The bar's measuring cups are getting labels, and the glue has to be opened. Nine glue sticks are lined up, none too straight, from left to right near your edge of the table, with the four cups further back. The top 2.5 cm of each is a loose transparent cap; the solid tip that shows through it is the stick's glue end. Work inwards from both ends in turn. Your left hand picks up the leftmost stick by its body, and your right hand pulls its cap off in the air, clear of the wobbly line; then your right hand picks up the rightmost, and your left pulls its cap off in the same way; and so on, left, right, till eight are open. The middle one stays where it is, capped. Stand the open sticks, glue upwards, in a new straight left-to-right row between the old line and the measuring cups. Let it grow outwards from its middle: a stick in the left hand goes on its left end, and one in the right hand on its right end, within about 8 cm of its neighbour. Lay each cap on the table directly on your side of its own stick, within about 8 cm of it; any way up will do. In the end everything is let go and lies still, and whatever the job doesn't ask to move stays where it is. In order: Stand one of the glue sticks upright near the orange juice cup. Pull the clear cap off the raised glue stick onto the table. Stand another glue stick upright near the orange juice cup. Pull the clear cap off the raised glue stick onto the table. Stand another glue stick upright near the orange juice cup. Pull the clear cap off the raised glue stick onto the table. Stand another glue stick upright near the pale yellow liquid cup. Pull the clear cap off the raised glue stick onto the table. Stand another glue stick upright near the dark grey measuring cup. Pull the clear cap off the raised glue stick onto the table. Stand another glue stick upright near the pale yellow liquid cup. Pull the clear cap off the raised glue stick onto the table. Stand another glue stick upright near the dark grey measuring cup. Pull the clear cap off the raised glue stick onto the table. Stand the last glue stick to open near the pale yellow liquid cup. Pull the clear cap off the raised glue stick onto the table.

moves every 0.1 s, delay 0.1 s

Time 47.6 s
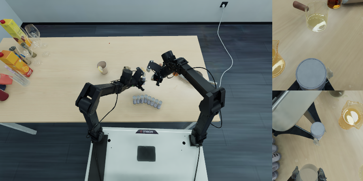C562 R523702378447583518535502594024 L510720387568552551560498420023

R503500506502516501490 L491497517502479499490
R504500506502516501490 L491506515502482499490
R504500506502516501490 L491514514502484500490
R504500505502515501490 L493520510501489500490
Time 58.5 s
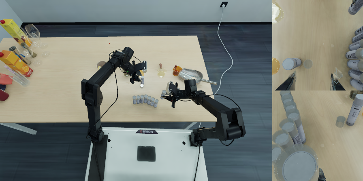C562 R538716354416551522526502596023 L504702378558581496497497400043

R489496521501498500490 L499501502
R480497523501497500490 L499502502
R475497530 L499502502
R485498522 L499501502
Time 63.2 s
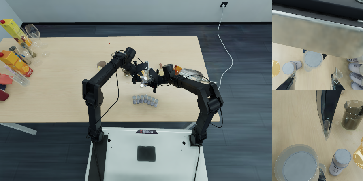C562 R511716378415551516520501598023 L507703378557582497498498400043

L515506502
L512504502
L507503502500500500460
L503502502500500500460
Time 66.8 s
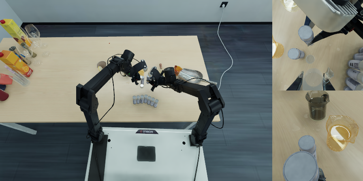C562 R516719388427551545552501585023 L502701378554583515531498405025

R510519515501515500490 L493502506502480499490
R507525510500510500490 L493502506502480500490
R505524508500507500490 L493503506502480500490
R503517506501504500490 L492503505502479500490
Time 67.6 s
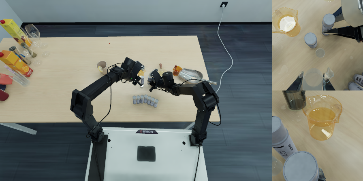C562 R519729392434551555565501576023 L498706379540583539571499430025

R503503503501502499522 L491502505502479500490
R508490499501502499519 L492502505502480500490
R512477494 L492502505502482500490
R519470491499499498500 L493501504502486500490
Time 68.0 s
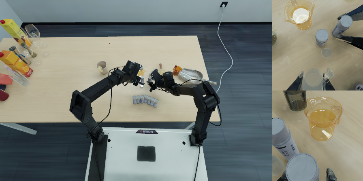C562 R519726391434551555565501576044 L496708379530583547585499448025

R525474489497496496500 L494499504502489500490
R529479487495493493500 L495499504502491500490
R517489490496495495500 L496499503502494500490
R520493489495492494500 L510505503502493500490
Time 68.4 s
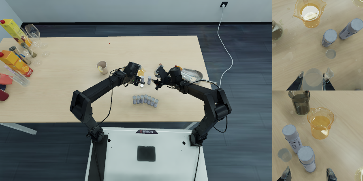C562 R527715387432553551560500580044 L495708379524583550591499458025

R528496487494489491500 L523511502502492501490
R529492489495489491500 L525512502502492501490
R526494487496489491500 L524511504503491500490
R526496485495488491500 L527511506503489500490
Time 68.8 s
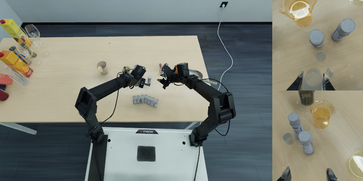C562 R536710384432561540551500586044 L503713378520584551593500464025

R528493485495487491500 L532514505503489500490
R519497489496492494500 L519509504502492500490
R516500488496492494500 L516511506502492500490
R519499488496491493500 L519515508503491500490
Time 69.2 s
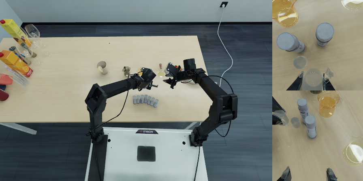C562 R544707380433568529540500592044 L513718378515584553596499473025

R519496490496491494500 L519519505503493501490
R517499489496492495500 L512523507502495501490
R515500489496493495500 L505524513503496500490
R510502493497496497500 L501526513503497500490
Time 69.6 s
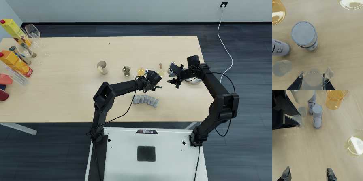C562 R549704378434573521530500595044 L520727379512584553598500478025

R505504495497498498500 L499523510503498500490
R502505497 L498516508503499500490
R502504498 L498512507503499501490
R502504499 L498506506
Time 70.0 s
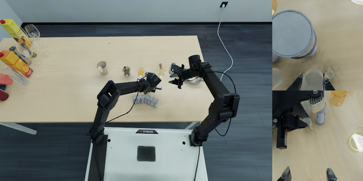C562 R551704377435574519528500596044 L520736381512583554598499480025

R501504499 L497502504
R501504499 L496500503502499501514
R502504498 L496500503502499501513
R502504498 L496500503501499502511
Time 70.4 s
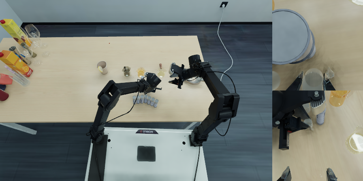C562 R551704377435574519527500596044 L520737382512583555598499480030

R502504498 L497499504
R502503498 L497499503
R502504498 L496499503
R501503499 L497499503
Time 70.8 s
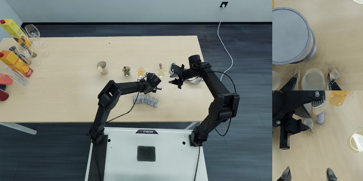C562 R551704376435574518527501596044 L520737382512583554598499480036

R501503500 L497486501
R501503500 L497472500
R501503499 L497460498
R501502499 L496455497503500500500
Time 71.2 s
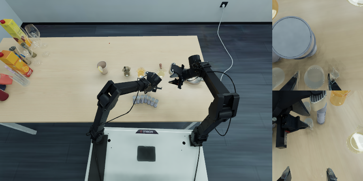C562 R551704376435574518527501596044 L520732381511584554598500479036

R501502499 L494457496
R501502499 L495473498
R501502499 L488476494504506501500
R501502499 L481475488506513501500
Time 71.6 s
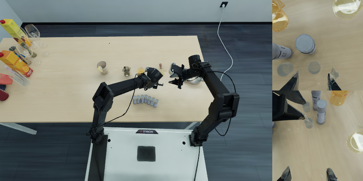C562 R551704376435574518527501596044 L520719379513583554597499478036

R501502500 L487477493506510500500
R501502500 L488486496507512498509
L483498491507516498509
L479495488508520497505
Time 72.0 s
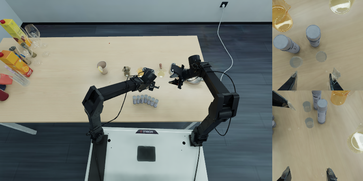C562 R551704376435574517527502596044 L514714374522580555593499463042

L482490491510521496500
L482492489509522496500
L482494488509522496500
L482494488508521495500
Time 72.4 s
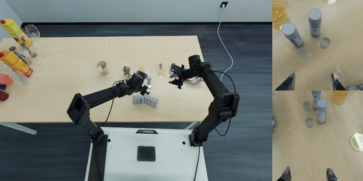C562 R551704376435574517527502596044 L506713370538575554583498444044

L482493488508521495500
L482494487508522495500
L482495486507522494500
L482495485507522494500
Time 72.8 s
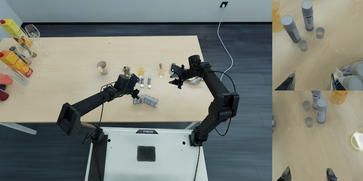C562 R551704376436574517528501596044 L497712364558568545563497423044

L482495484507523494500
L482496483506523494500
L481497481505523494500
L481498480504523493500
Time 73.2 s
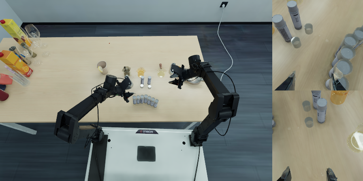C562 R551704376436574517528501596044 L489710359573560532541498409044

L481498480504523493500
L484509481503522493500
L488518482503521493500
L493516487502514495500
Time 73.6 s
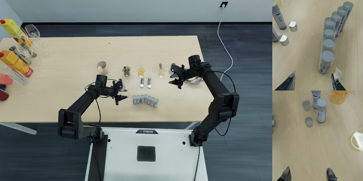C562 R551704376436574517528501596044 L481713353584553513517497402044

L500514493503508497500
L503514497503504498500
L503517498501502498500
L503513499
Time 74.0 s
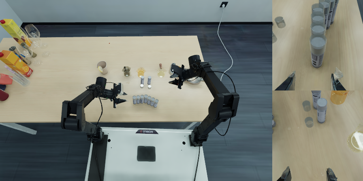C562 R551704376436575517528502596044 L480719351586551506508497400044

L503510499
L503508499
L503507499
L503507499
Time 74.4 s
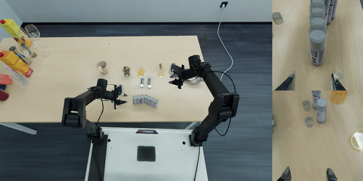C562 R551704376436575517528502596044 L481723351586551506508498400044

L502507499
L502507499
L502504499
L502502498
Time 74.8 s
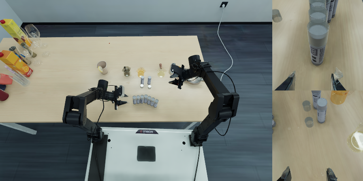C562 R551704376436575517528502596044 L481726351586551506508499400044

L501500498
L501500498
hold
hold
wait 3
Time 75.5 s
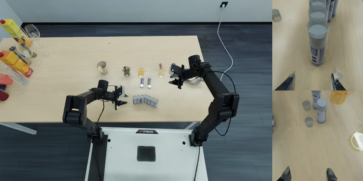C562 R551704376436575517528502596044 L482726351586550506508499400044

hold
hold
hold
R491499501500498499500 L510503501
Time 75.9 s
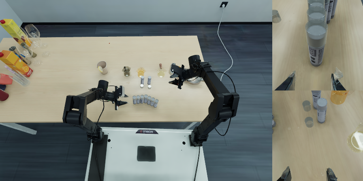C562 R551704376436575517528502596044 L482726350587550505507498400044

R481498501500496499500 L521506501
R469495501500494498500 L525507503
R463494502500494497500 L523508506
R473495502500496498500 L514506506
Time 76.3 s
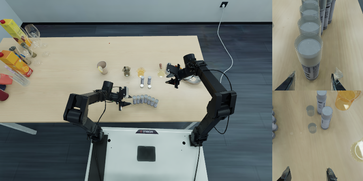C562 R544704377436576513522501598044 L490728349587548503505497400044

R474496501499496497500 L509505505
R470495502499495497500 L508504505
R470495501500495497500 L507504504
R469496500499495497500 L503503504501499502460
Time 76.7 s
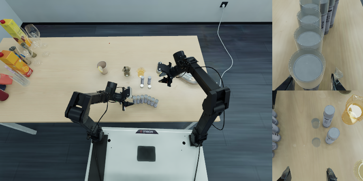C562 R532703377438578508514501599044 L494729350587549504506497400044

R467495502499494497500 L500502504501499502460
R471496501500495498500 L499502504502499502469
R471497499500496498500 L499501503502499502477
R468497501500496497500 L499501503502499502477
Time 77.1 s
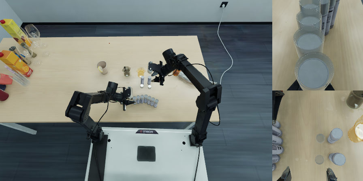C562 R522702377440580503507501600044 L495729350587549504506497400023

R469499502500497497500 L493489504502499502477
R472501499499497498500 L486476505
R482501500 L485469515502498501490
R488501501 L488471522
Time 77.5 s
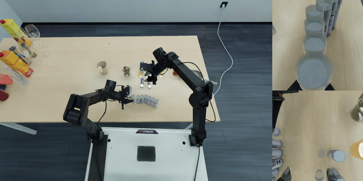C562 R510702378443582499501501600044 L492724352587550505507498400023

R491500501 L489475524500499500490
R494499501 L498484528500499500490
R496498501 L507493532499498500490
R498497502 L511497534500497500490
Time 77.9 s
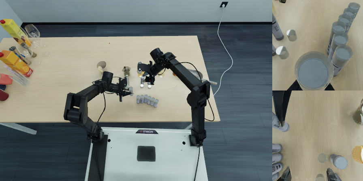C562 R507703378444583499501502600044 L490716362586550507509498400023

R498497502 L507497525501497501490
R498497502 L508498521502497501490
R498497502 L510499519501497501490
R498497502 L511499519502497501490
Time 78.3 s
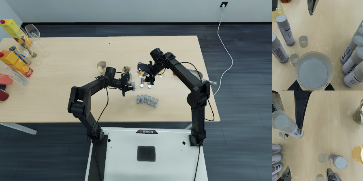C562 R507703378444583499502502600044 L494716370587549508512497401023

R498497502 L509498518502497501490
R498497502 L507498515502498501490
R499498501 L506499513
L505499511
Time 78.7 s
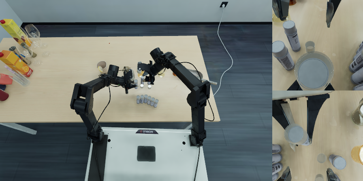C562 R507703378443582499502502600044 L497716375587549510513497401023

R499499501 L505499510502498502490
L505498510502498501490
L505498511502498501490
R499499501 L503498509502498501490
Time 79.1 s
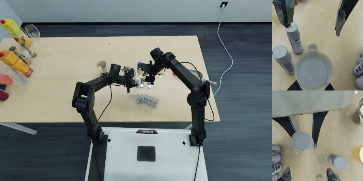C562 R507703378443582499502502600044 L500716377586549510514496401023

R499499501 L501498507502498501490
L500498505
L499498505
L499498505
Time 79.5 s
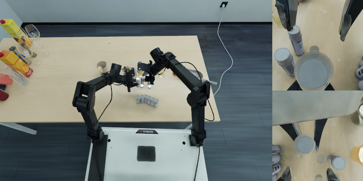C562 R507703378443582500502502600044 L500716378586549511514496401023

L499498505
L499499505
L499499504
L499498504
L499498505
L499498505
L499498504
L499498504
L499498504
L499499504
L499499504
L499498504
L499498503
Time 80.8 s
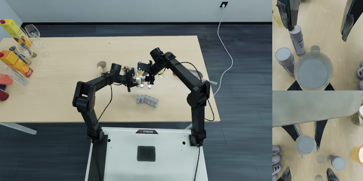C562 R507703378443582500502502600044 L500716378586550511515497401023

L499498503
L499498503
L499498503
L499498503
L500498503
L500498502
L500498501
hold
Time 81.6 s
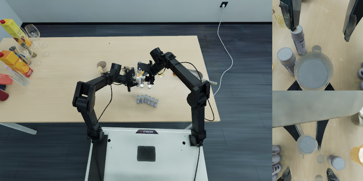C562 R507703378443582500502502600044 L500716379586550512515497401023

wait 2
R492502500
R484504500
R478507501
R479508502
R484507502
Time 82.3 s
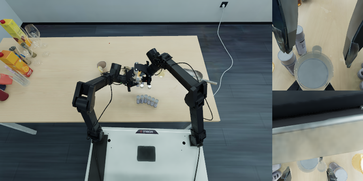C562 R501704378443582500501501600044 L500716379586550512515498401023

R488505502
R494503502500500500460
R498502502500500500460
R499501502500500500470
